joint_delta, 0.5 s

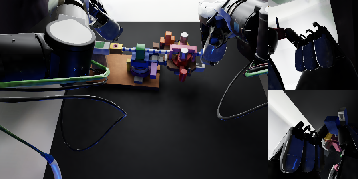R joints -16 -70 54 -81 -54 28, 480 -120 92, 12 47 -87, -99 16 -5, 20, tips 40 94 67, 43 48 72, 23 74 4, 38 72 -10, 49 71 -26. L joints 21 -70 59 98 66 -74, 532 87 136, 44 -75 -49, 89 44 12, 13, tips 34 -91 72, 34 -51 74, 17 -76 7, 31 -76 -4, 42 -80 -24. Camera 138 46 463, 56 0 -83, -4 -100 -3

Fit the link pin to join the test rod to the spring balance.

R500500500500500500480t500501500m500500500 L526513457494555398487t500499500i500500500m500500500
